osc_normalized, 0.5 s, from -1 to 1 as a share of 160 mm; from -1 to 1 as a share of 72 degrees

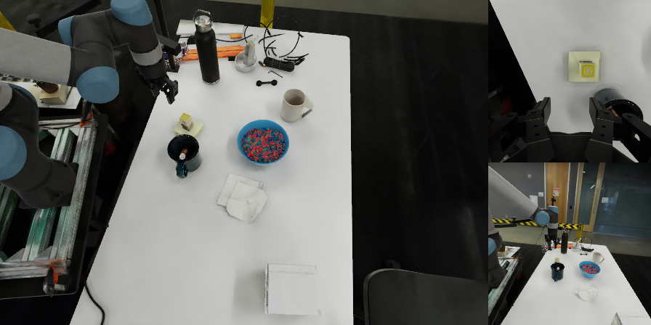R 350 231 200, -1 0 -100, 84 -55 -1, 48. Camera 558 -362 878, 3 45 -89, 100 -7 0

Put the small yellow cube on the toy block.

[0.002, 0.000, 0.000, 0.000, 0.000, 0.000, -0.12]
